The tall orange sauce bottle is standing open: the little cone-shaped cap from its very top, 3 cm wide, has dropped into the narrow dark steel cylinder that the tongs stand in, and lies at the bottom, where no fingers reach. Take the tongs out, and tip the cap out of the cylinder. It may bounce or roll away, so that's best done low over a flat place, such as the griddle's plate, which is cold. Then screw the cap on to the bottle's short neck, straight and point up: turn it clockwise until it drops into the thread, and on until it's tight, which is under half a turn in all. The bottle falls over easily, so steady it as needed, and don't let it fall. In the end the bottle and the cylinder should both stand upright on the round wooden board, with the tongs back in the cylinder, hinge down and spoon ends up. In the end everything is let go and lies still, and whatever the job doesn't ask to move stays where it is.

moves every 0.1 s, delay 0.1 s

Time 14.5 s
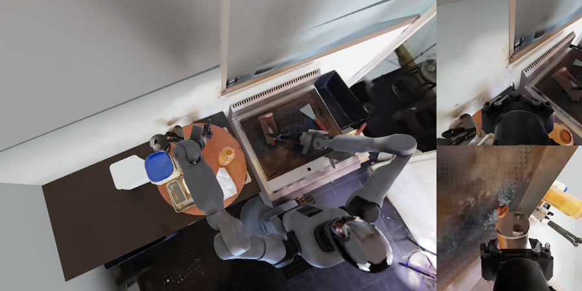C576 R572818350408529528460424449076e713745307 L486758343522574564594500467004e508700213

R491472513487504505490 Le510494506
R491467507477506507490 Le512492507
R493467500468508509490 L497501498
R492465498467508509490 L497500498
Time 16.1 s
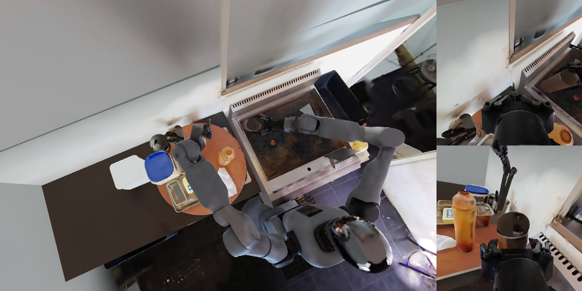C576 R537789352411543516505475597076e690741317 L486758343522574564594500467004e515695218

R437502503483509502490
R442517501488507501490
R445526500493505502490e448527507 Le507498506
R453538497496503502490e454532504 Le508497507
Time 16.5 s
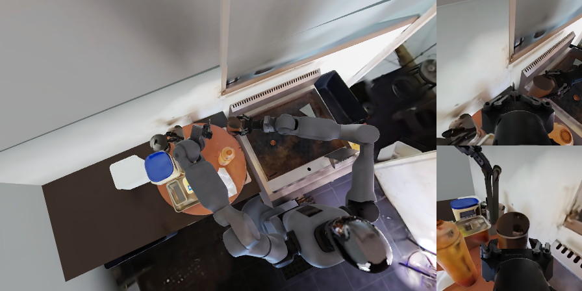C576 R512794352412545517517497598076e667746322 L486758343523573564594500467004e516695218

R459542497498502501490
R472545499 L502502501500501500496
R483547500 L505502503
R494537502 L515504509500503500496
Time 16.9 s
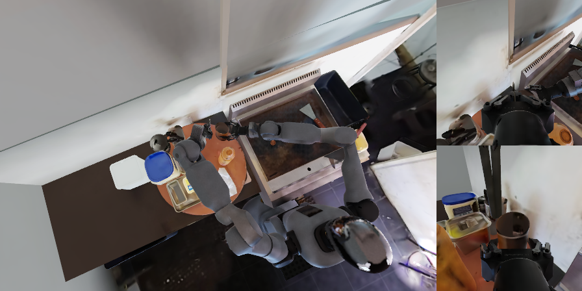C576 R498812350412545517519500598076e651757323 L486758343523573564594501466004e518694220

R497525502 L525505514500504500496
R497513502 L530506516499505500496
R498512501 L530507516499505500496
R499509501 L525505514500504499496
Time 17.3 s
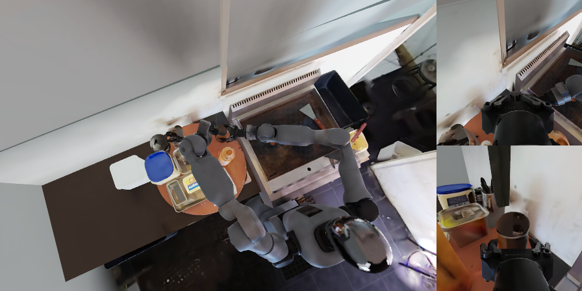C576 R497823351412545518520500598076e649763322 L496759348526574562592501461004e520694223

R499508500 L519504510
R499504500 L509504505
R499503500e498496500 L505503502
R500503500e498496500 L501502501
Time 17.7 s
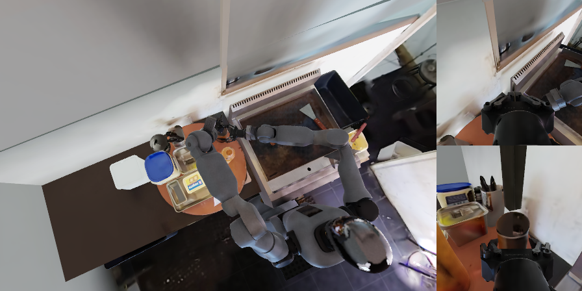C576 R497824351412544518520500598076e648765322 L502760351528573562591500459004e521694225

R501503499 L501502500
R501503499
R501503499
R501502499
R501502499
R500502499
R500502499
R501502500
R501502500
R501502500
R501502499 L499506500
R500502499 L499512500
